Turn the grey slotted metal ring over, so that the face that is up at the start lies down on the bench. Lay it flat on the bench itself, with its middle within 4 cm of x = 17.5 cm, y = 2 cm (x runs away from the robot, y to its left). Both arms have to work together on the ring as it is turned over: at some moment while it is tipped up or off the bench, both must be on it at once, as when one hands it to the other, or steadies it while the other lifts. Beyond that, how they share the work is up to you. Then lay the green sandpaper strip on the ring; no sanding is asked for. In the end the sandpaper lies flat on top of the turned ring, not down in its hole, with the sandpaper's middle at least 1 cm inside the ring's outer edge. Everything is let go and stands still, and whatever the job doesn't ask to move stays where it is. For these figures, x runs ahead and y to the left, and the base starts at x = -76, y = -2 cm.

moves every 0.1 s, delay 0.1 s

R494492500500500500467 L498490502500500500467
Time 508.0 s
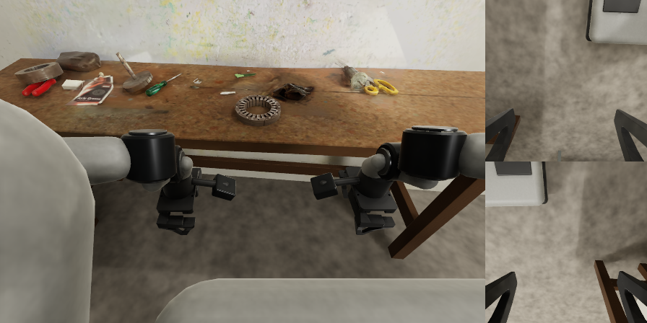C546 R559616322501600500501500600089e613527270 L468617323498600501502501400089e414528269

R488484499500500500467 L495480504500500500467
R478470499500500500479 L491463507500500500480
R471461499 L490452508
R467456502e486477515 L488447510e505460479
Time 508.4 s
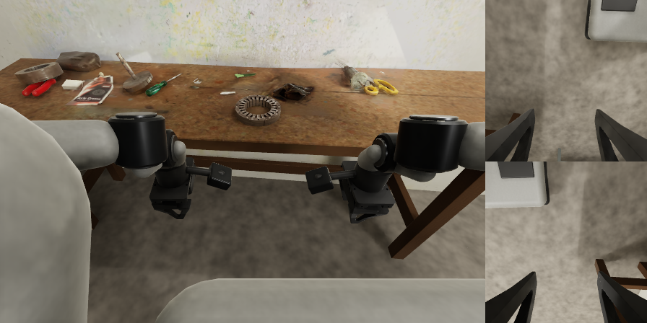C546 R555608321501600499502501600054e612525272 L466608324499600500502500400054e414523266

R468456501501498501500e483473515 L488448509500501500500e507462478
R470456503 L485447510
R471457502 L485447511
R467457500 L486449510501499499500
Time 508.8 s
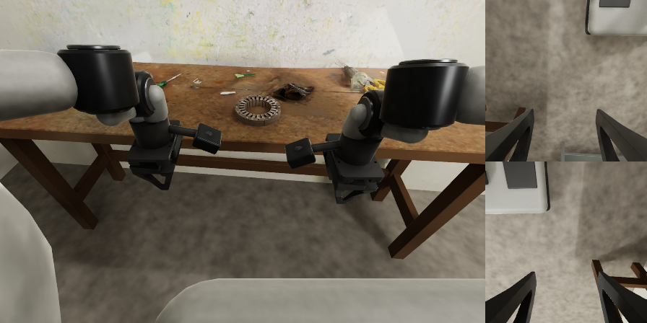C546 R543591322501600500501500600054e606517277 L462587328499600500500500400055e415510259

R468457498e478473513 L487450509
R480474498e485479506 L491469505
R494489504 L496489501
L500502497
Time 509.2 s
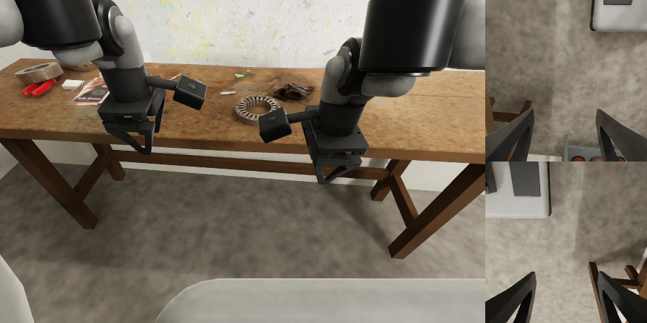C546 R532578321500600501498499600054e600510282 L458571332500600503500503400055e416505254

R502501501 L500502496
L500502497
L500502497
L499502497
L499501498
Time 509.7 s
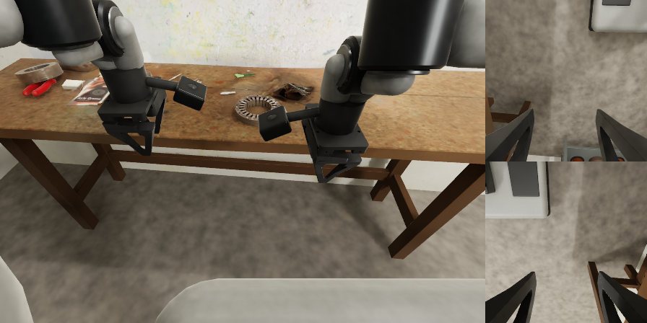C546 R532578321500600501499499600054e599510282 L458571331500600502500502400055e416505254

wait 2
B505501499
B510502499
B514503499
B517504500
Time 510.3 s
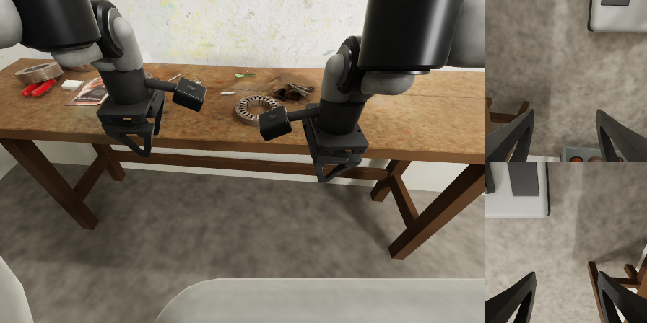C546 R532578322500600501499499600054e599510283 L458572331500600501500501400055e416505254

B518505500
B518506500
B519506500
B519506500
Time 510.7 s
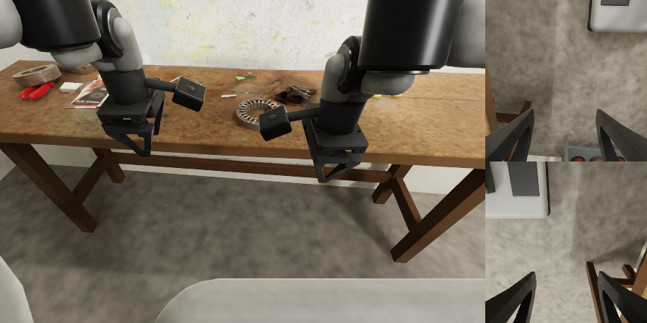C545 R533579321500600501500499600054e600511281 L458573330500600501500501400055e416506253

B519505500
B519505500
B518505500
B518505500
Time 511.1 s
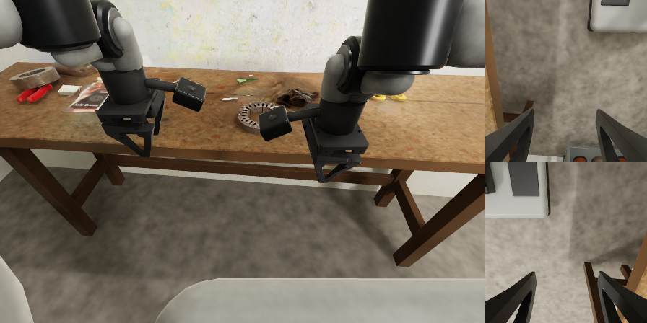C546 R532577324500600501500499600054e599509285 L457571334500600501500501400055e415504257

B518505500
B518506500
B519506500
B519506500
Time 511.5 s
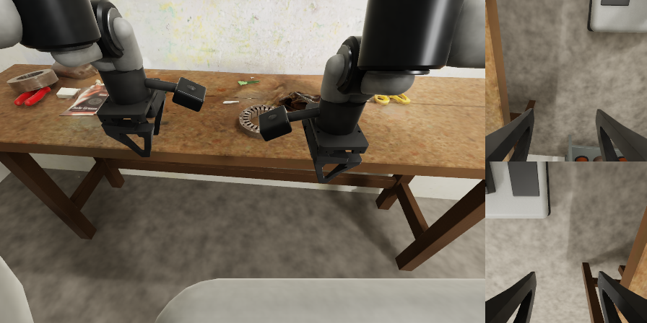C545 R534575323500600501500499600054e601507283 L459569333500600501499501400055e417502256

B519505500
B519505500
B518505500
B518505500
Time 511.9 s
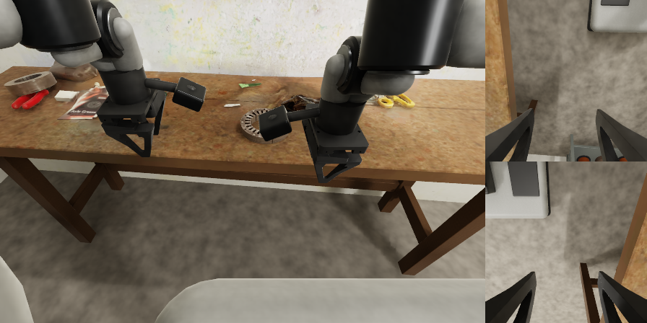C546 R533580321500600501500499600054e600511281 L459573331500600501500501400055e417507254

B518506500
B518506500
B518506500
B519505500
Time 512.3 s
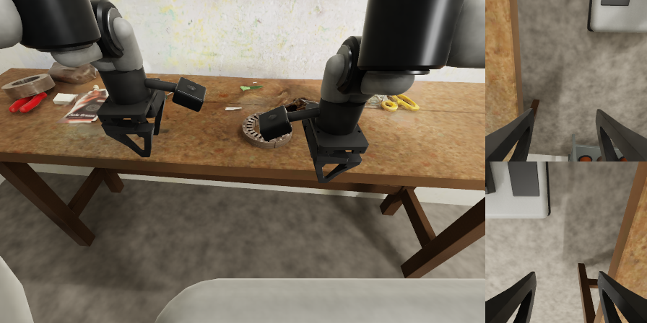C546 R532581321500600501500499600054e599513282 L457574331500600501500501400055e416508254

B519505500
B519505500
B519505500
B518505500
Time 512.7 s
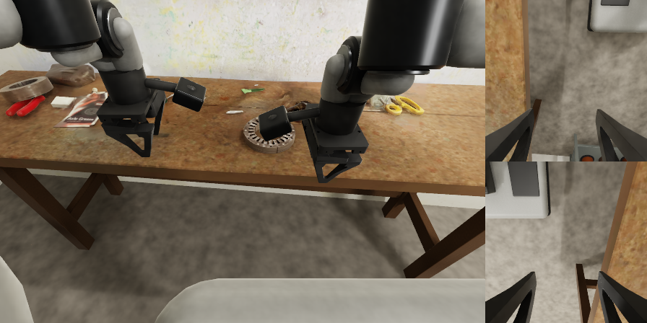C545 R531578322500600501498499600054e599510284 L456572331500600501502501400055e416505253

B518505500
B518506500
B518506500
B518506500
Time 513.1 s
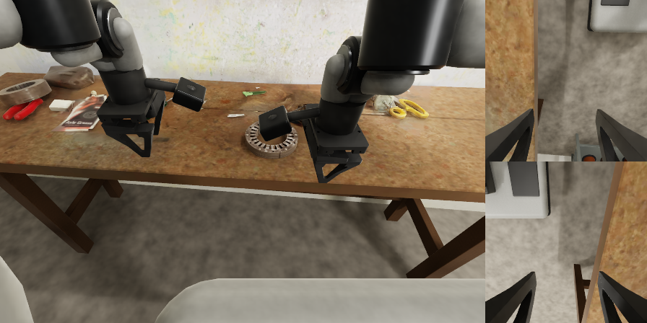C545 R534580320500600501501499600054e600512280 L459574331500600501498501400055e416507255

B519505500
B519505500
B519505500
B519505500
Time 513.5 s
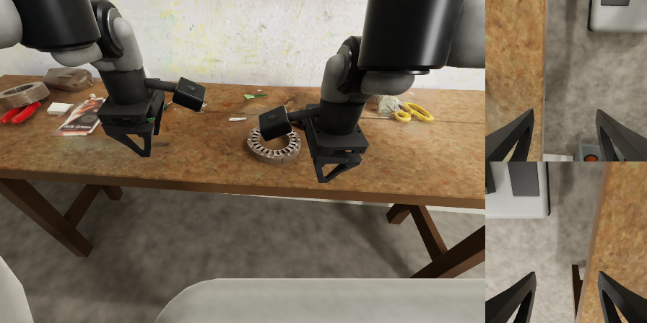C546 R534579322500600501499499600054e601511283 L459573331500600501501501400055e418506254

B518506500
B518506500
B518506500
B518505500
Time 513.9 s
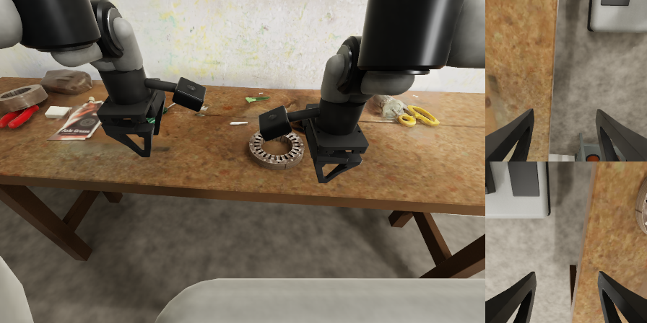C546 R532577321500600501499499600054e600509282 L458571330500600501501501400055e416504253

B518505500
B518505500
B519505500
B519505500
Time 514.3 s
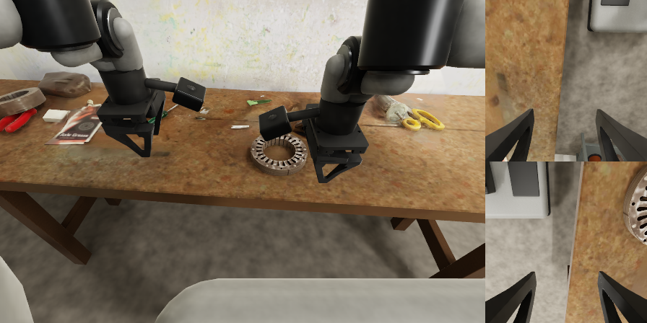C546 R531577320500600501500499600054e598509280 L456571329500600501500501400055e414504252

B519506500
B519506500
B518506500
B518505500
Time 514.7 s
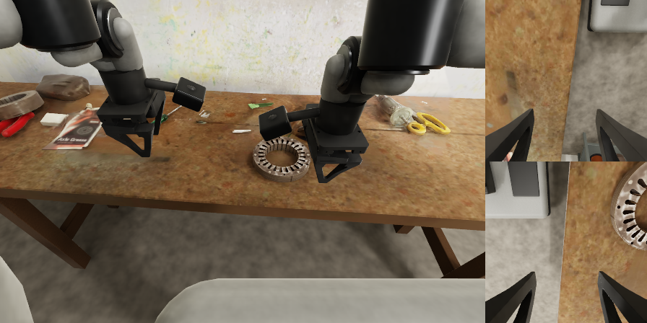C546 R532580320500600501500499600054e599512280 L458574330500600501500501400055e415507253

B518505500
B518505500
B518505500
B519506500
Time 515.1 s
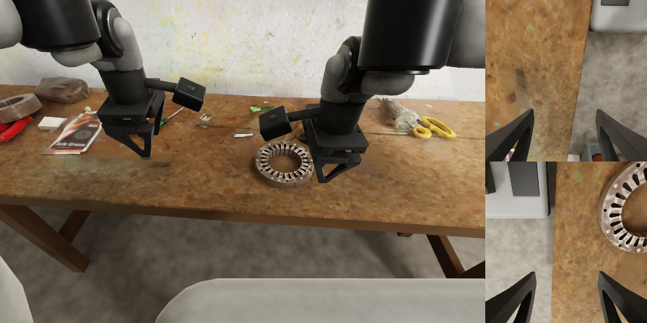C546 R531580321500600501499499600054e598512282 L457573331500600501500501400055e415507253

B519506500
B519506500
B519505500
B518505500
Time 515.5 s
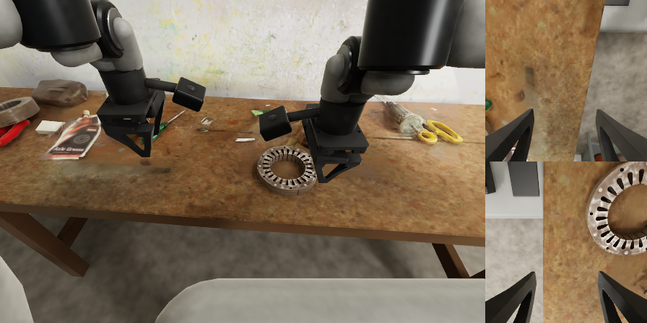C546 R532578323500600501501499600054e599510282 L458572334500600501498501400055e415505257

B518505500
B518505500
B518505500
B519506500
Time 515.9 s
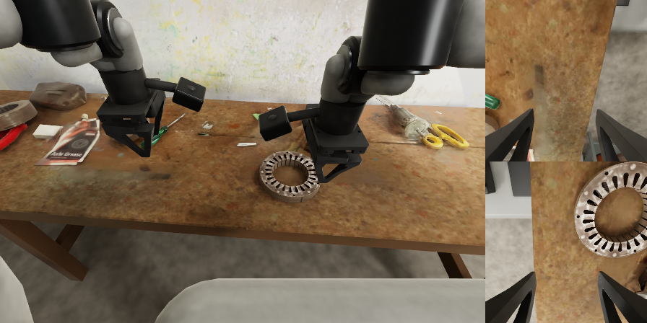C546 R532578322500600501499499600054e599509283 L457571331500600501501501400055e416505254

B519506500
B519506500
B518505500
B518505500
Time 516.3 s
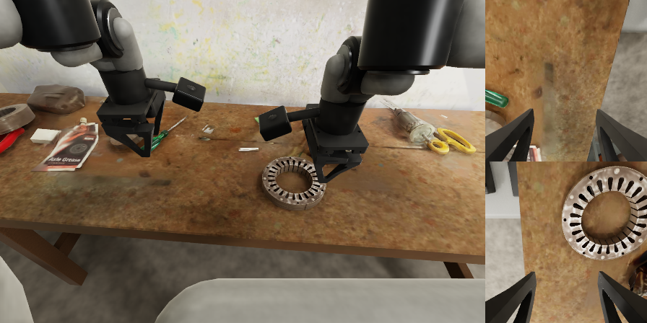C546 R535578324500600501501499600054e601509283 L460571335500600501499501400055e418505258

B518505500
B518505500
B519506500
B519506500
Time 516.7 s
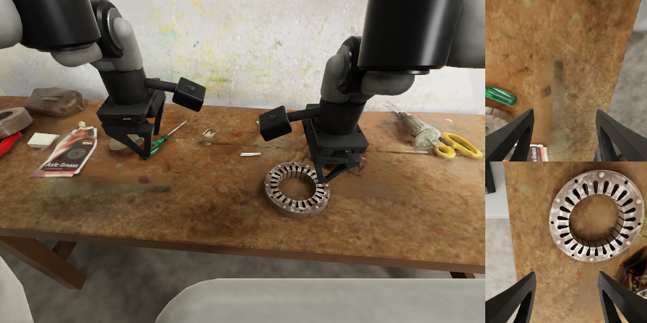C546 R533575320500600501500499600054e600507280 L458569330500600501500501400055e416502253

B519506500
B519505500
B518505500
B518505500
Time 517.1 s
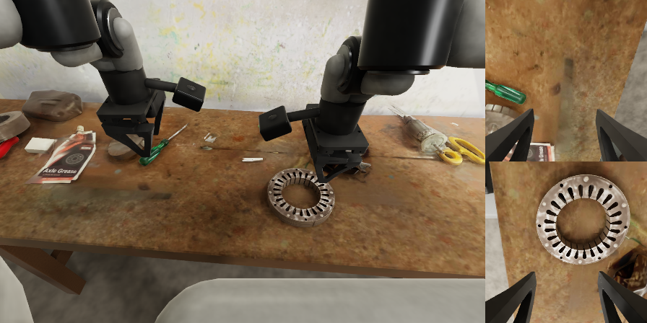C546 R533577320500600501500499600054e600509280 L459571330500600501500501400055e417504253

B518505500
B518505500
B518506500
B518506500
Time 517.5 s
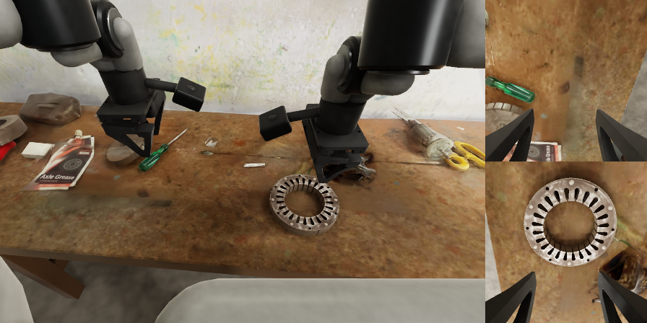C545 R533577321500600501500499600054e599508282 L458570331500600501500501400055e416504254

B519506500
B519505500
B519505500
B519505500
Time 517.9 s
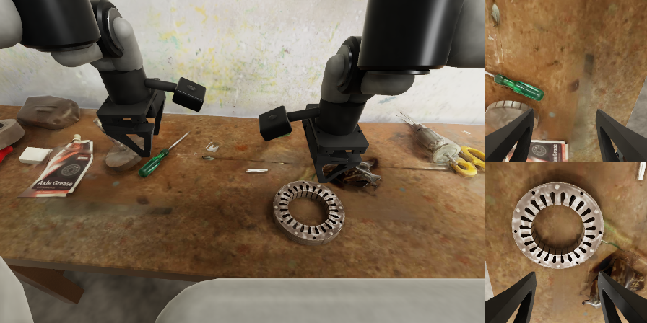C546 R529579321500600501499499600054e597511281 L455573330500600501501501400055e413506252

B518505500
B513504500
B509503500
hold
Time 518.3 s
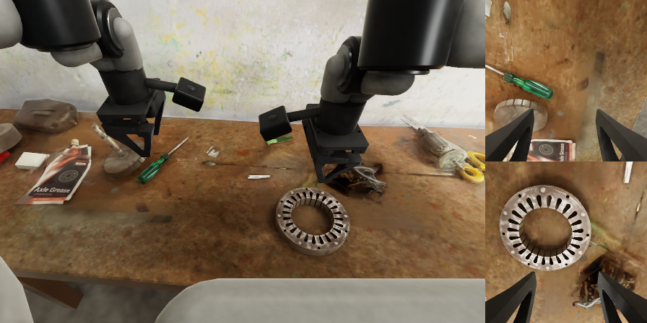C546 R531576318500600501499499600054e598507279 L456569328500600501501501400055e415503250

hold
hold
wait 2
R500508502
R501516503
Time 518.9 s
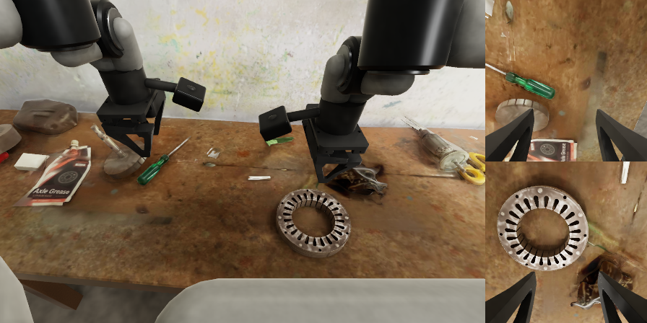C546 R531576318500600501499499600054e599508279 L457569327500600501501501400055e415503250

R501526505
R500527507e497506506
R499525506e495502505
R498511504
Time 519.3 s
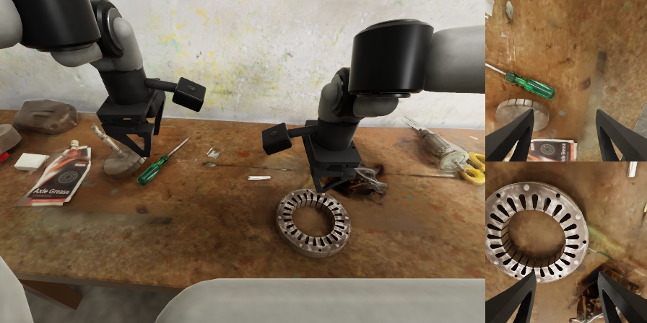C546 R533586319501600499501501600054e599512281 L457569327500600501501501400055e415503250

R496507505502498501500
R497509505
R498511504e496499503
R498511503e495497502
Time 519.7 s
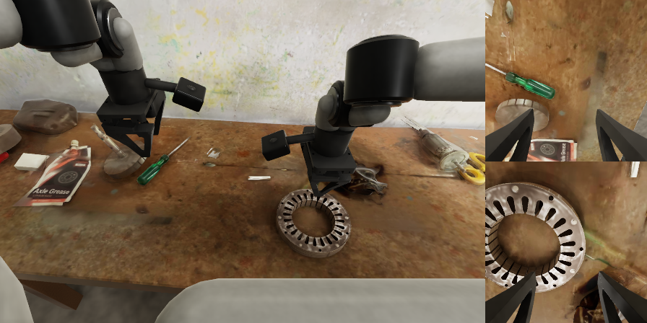C546 R533591321500600500501500600054e598512282 L457569327500600501501501400055e415503250

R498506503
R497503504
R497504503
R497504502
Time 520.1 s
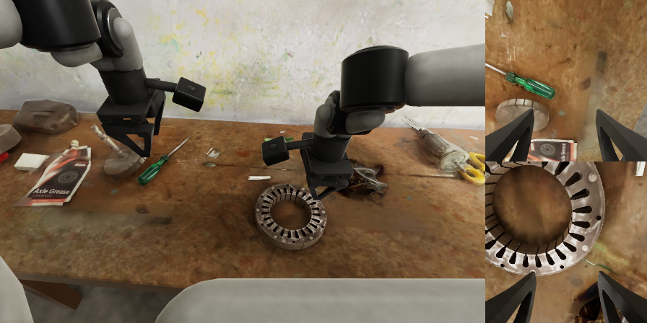C546 R533594322500600500501500600054e597512282 L457569327500600501501501400055e415503250

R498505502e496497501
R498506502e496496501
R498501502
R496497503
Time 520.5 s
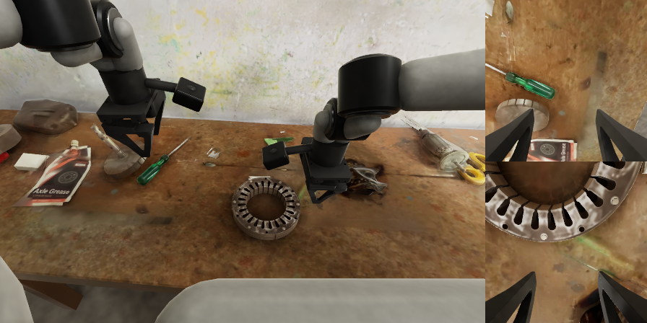C546 R534596322500600499501501600054e596512283 L457569327500600501501501400055e415503250

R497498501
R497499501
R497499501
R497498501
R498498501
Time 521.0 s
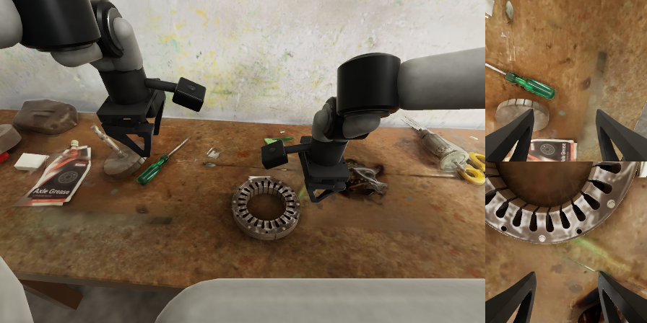C546 R533596322500600500500500600054e596512283 L457569327500600501501501400055e415503250

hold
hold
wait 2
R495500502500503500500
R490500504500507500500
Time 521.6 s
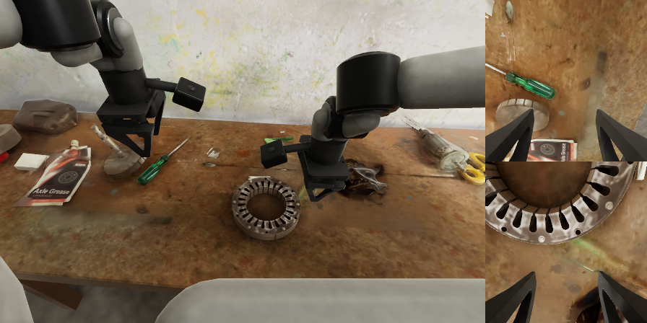C546 R533596322500600500500500600054e595513284 L457569327500600501501501400055e415503250

R483501508500513500500
R478503508499517500500
R476505506498517501500e481541529
R479507502497514501500e480523520
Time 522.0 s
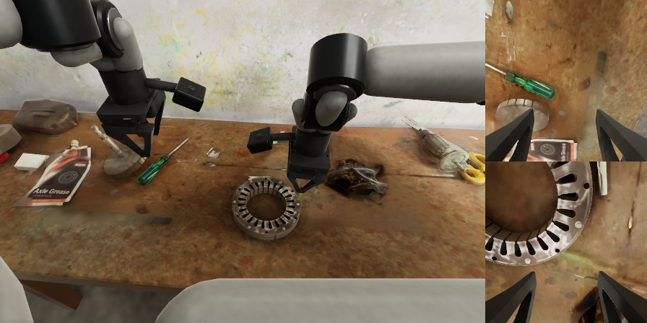C546 R526594327500600502520498598054e591522292 L457569327500600501501501400055e415503250

R485504504499511500500
R491500504500506500500
R492500503500505501500e489482501
R493501502499506501500e487472499
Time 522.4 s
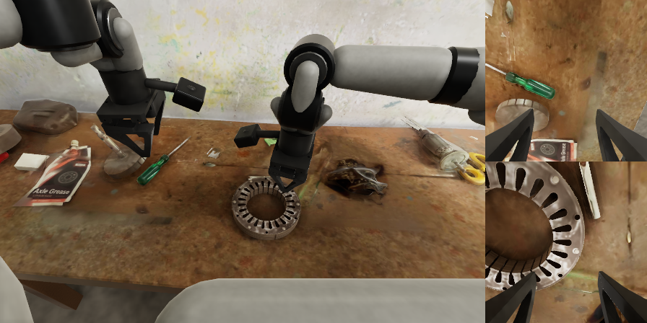C546 R520596327500600500533500594054e584526298 L457569327500600501501501400055e415503250

R495497506501506499500
R493495507502504500500
R495500503501504499500
R496501502500504499500e486478497
